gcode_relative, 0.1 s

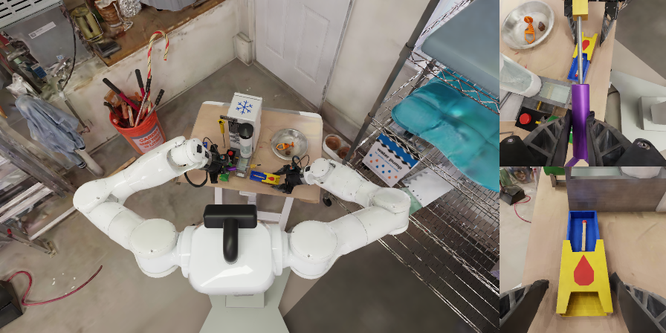R 383 -146 18, 15 72 -68, 97 -23 -3, 60. L 357 55 173, 20 -45 -87, -98 -5 -20, 16. Camera -152 -43 1199, 45 0 -89, 2 -100 0

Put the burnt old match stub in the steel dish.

T1 G91 G1 X-1.8 Y-2.8 Z12.3 A-0.5 B-1.8 C1.7 S60.2
T2 G91 G1 X-13.9 Y1.2 Z-7.0 A-1.6 B7.6 C4.7 S0.0
